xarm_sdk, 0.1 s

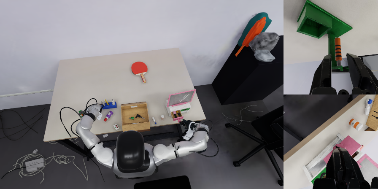R 239 -321 75, 54 46 -71, 14 78 61, 0. L 344 346 74, 20 62 -76, -95 31 1, 23. Camera -134 -40 1051, 54 -2 -84, -5 -100 -1
right.set_servo_cartesian([239.0, -321.5, 75.2, 139.1, 20.8, 152.6])
right.set_gripper_position(0)
left.set_servo_cartesian([344.1, 346.4, 73.9, 179.5, 40.5, -108.6])
left.set_gripper_position(232)

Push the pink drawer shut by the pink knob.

right.set_servo_cartesian([248.0, -320.0, 76.1, 138.8, 21.0, 152.4])
left.set_servo_cartesian([344.2, 346.3, 74.0, 179.5, 40.5, -108.6])
left.set_gripper_position(242)
